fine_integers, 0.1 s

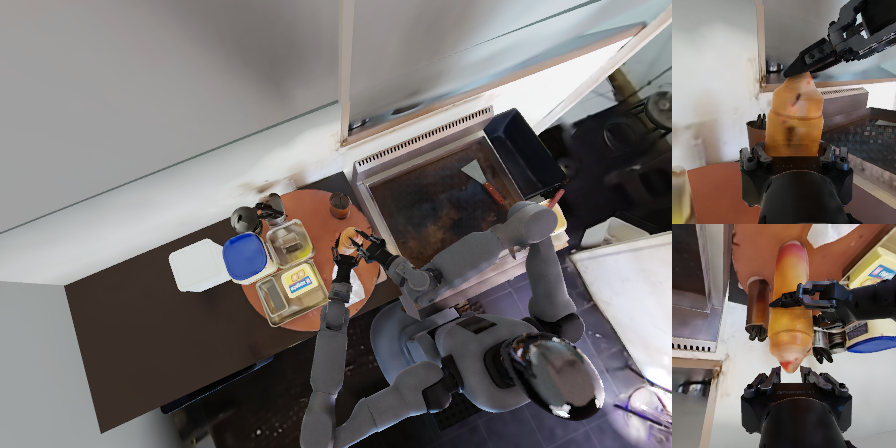R 507 228 228, 82 36 -45, -40 92 0, 30. L 525 225 120, 81 -57 -17, -57 -82 0, 75. Camera 321 371 1345, 21 -9 -97, -40 -92 0
50733,22800,22768,-4175,19989,2544,3022,52508,22478,12025,20475,-6484,17206,7528

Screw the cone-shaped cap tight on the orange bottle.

50671,22918,22572,-4133,20059,2573,1945,52493,22495,12028,20488,-6477,17203,3506
